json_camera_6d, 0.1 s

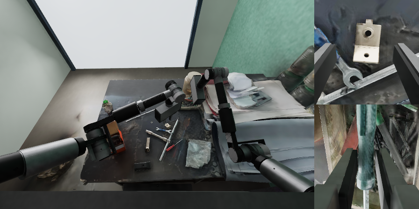R 232 -45 855, -1 32 95, 5 95 -32, 12. L 62 99 782, 0 62 79, 80 -47 37, 39. Base. Head 0 51. Camera 742, 0 -62 -78
{"right": {"position": [0.232, -0.045, 0.855], "rotation": [0.999, -0.043, 0.022, 0.047, 0.947, -0.318], "gripper": 0.012}, "left": {"position": [0.062, 0.099, 0.782], "rotation": [-0.599, -0.628, 0.496, 0.800, -0.473, 0.368], "gripper": 0.039}, "base": [0.000, 0.000, 0.000], "head": [0.000, 0.899]}

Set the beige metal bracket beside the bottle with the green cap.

{"right": {"position": [0.231, -0.043, 0.866], "rotation": [0.999, -0.042, 0.022, 0.047, 0.949, -0.312], "gripper": 0.000}, "left": {"position": [0.064, 0.108, 0.793], "rotation": [-0.547, -0.660, 0.515, 0.837, -0.433, 0.334], "gripper": 0.038}, "base": [0.000, 0.000, 0.000], "head": [0.000, 0.897]}
